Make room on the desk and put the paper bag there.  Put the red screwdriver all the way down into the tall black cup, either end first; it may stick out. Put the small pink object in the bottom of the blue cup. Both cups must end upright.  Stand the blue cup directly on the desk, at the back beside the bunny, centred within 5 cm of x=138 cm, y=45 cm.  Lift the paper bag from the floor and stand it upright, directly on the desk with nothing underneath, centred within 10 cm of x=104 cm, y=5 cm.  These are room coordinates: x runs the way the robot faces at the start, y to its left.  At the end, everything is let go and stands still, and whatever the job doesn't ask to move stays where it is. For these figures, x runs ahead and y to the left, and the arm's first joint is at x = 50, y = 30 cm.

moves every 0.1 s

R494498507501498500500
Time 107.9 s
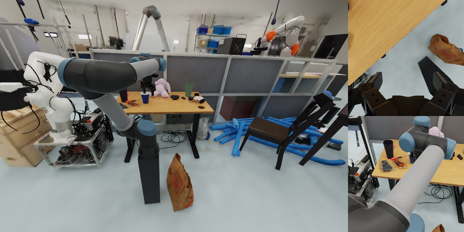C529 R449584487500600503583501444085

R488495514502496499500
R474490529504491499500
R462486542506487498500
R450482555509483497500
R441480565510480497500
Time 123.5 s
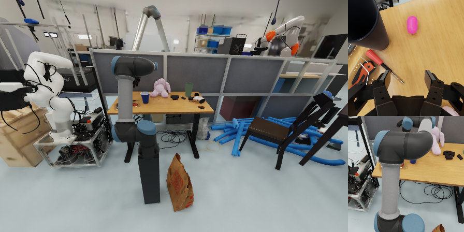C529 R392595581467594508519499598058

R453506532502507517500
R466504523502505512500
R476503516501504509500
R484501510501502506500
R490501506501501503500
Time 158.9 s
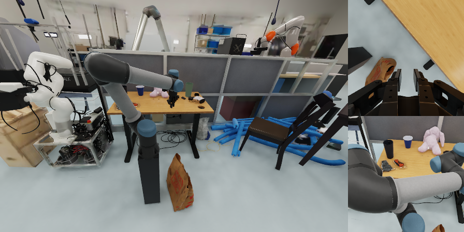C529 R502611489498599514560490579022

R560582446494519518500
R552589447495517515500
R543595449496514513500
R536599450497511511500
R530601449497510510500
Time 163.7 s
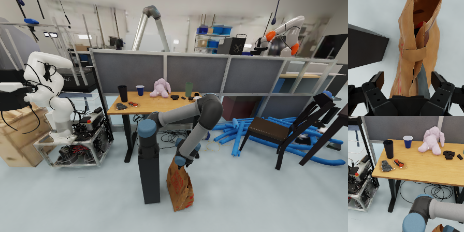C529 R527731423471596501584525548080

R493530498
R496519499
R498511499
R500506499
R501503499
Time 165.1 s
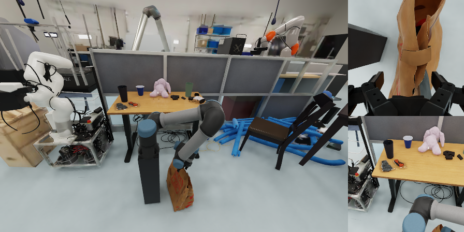C529 R526738423472596501585524548080

R499499500500500500460
R499497500500500500460
R499495500
R499491500500500500460
R500488500500500500460
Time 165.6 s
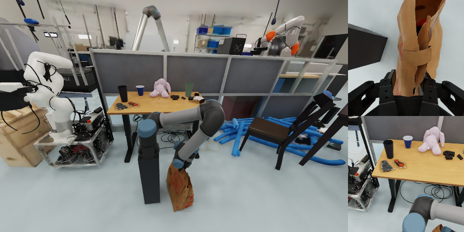C529 R526737423472596501585524548040

R500485500500500500460
R500484500500500500460
R500483500500500500470
R500482500500500500478
R500475501500500500478
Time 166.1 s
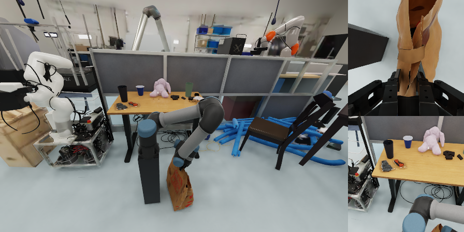C529 R526733423472596501585524548023

R500467501500500500478
R501448506500504501490
R503430511500508501490
R505414520500515501490
R507402528500521501490
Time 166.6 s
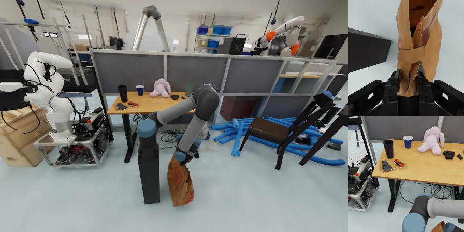C529 R528716425472596502587525542023

R508396534500525501490
R509393537501528501490
R509391539501529501490
R509390539501529501490
R509389538501529501490
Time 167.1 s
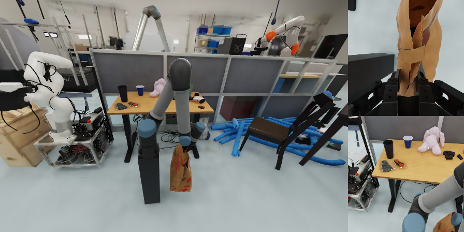C529 R531685435473596511595525516023

R511388537501529501490
R512387534501528501490
R513386532501528501490
R514386530500527501490
R514385528500526501490
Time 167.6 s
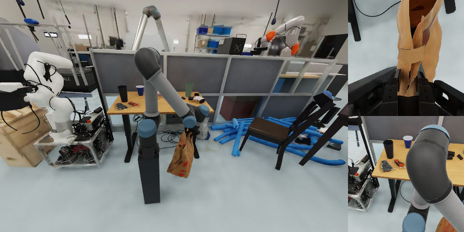C529 R536652444476595519596527487023

R515385526500525501490
R516384524501524500490
R517384522501524500490
R517384520501523500490
R517384519501523500490
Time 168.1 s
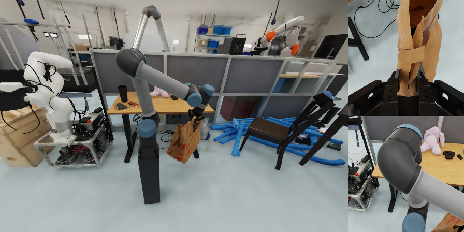C529 R541621450480595524590527466023

R517384519501523500490
R517384519501523501490
R517384519501523501490
R515384523501523501490
R513385526500523501490
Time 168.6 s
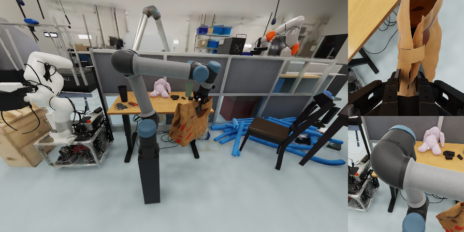C529 R548584456486595529577528443023

R505390536500523500490
R499396545500523500490
R488410558501521500490
R479422568501519500490
R467439580501517501490
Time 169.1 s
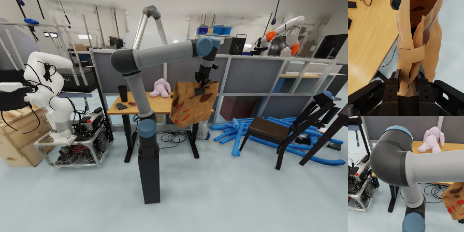C529 R547554470493595531562528427023

R458453589501514501490
R450470595501512501490
R444482598501510500490
R441492600501508500490
R439498600501507500490
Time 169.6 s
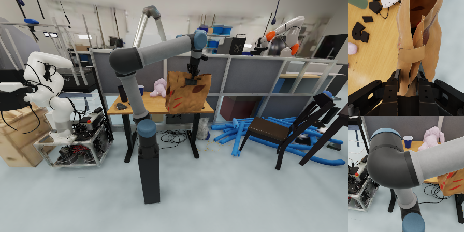C529 R534546497497595532552529420023

R438501600501506500490
R437503600501506500490
R441503593501505500490
R444503586501505500490
R454502571500504500490
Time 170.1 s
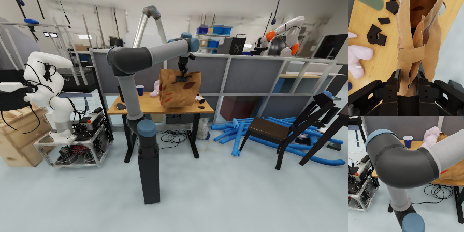C529 R517547526498595532547529417023

R462501557500503500490
R472500541
R480500529
R487499518
R491498511
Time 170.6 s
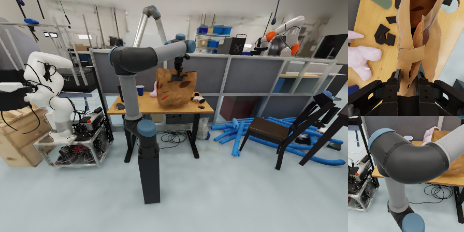C529 R509548538499595532545529416023

R494498506
R496498504
R497498502
R497498502
R498498501
R498498501
R498498501
R498498501
R498498501
R498498501
R498498501
R498498501
R499499500
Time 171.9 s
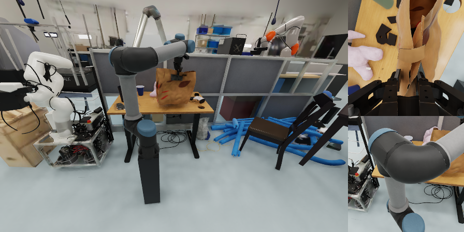C529 R508548539499595532545529416023

R499499500
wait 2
R501508500
R502516500499500500490
R503524501498499499490
R503531501497499499490
R503532500
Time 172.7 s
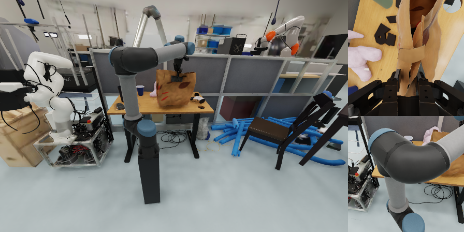C529 R508552540500595531546528416023

R502531500
R501526500
R501522500
R501516499
R501511499
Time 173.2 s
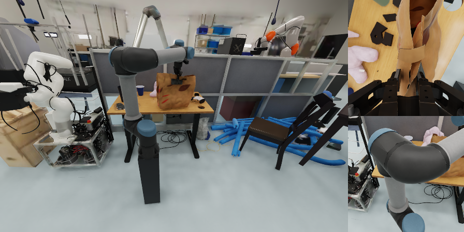C529 R509558540500595530546527416023

R500508499
R500506499
R500505499
R500504499
R501504499
R501503499
R501503499
R501503499
R501503499
R501503499
R501503499
R501502499
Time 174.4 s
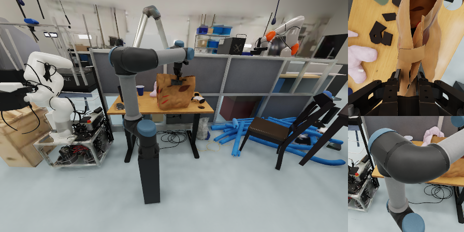C529 R509559540500595530547527416023

R501502499
hold
hold
R501500499500500500540
R501500499500500500540
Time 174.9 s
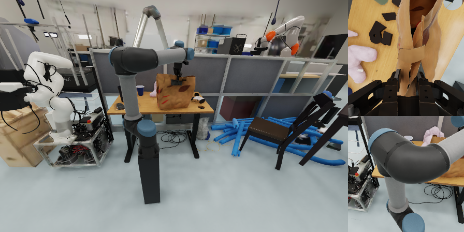C529 R509559540500595530547527416023

R501490496500500500540
R501479493500500500540
R501462488500500500539
R501448484500500500524
R500446484500500500508
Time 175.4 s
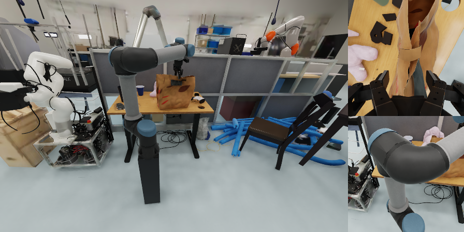C529 R509553537499596529547526416066

R500449484500500500508
R500460488
R500470490
R499480494
R499487496
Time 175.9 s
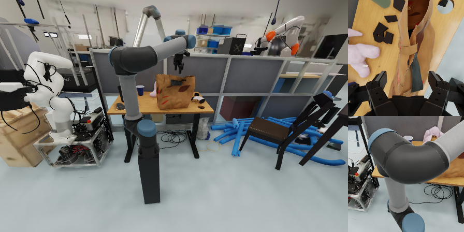C529 R509542534499596529547526416071

R499491498
R499494498
R500495499
R500496499
R500496499
R500496499
R500496499
R499496499
R499497499
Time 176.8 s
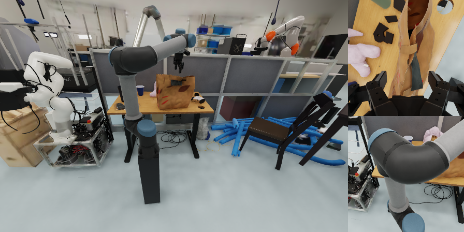C529 R509541534499596529547526416071

R499498500
hold
hold
hold
hold
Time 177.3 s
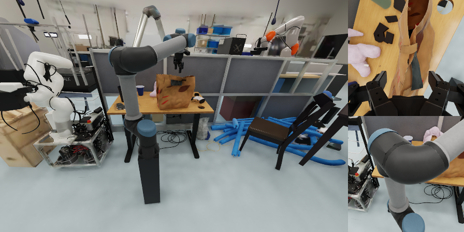C529 R509541534499596529547526416071

hold
hold
hold
hold
hold
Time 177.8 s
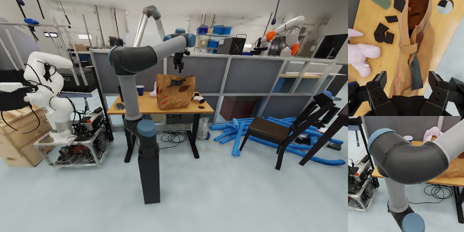C529 R509541534499596529547526416071

hold
hold
hold
hold
hold
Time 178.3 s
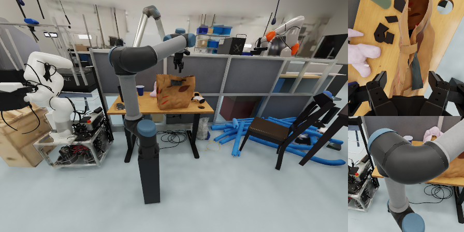C529 R509541534500596530547526416071

done
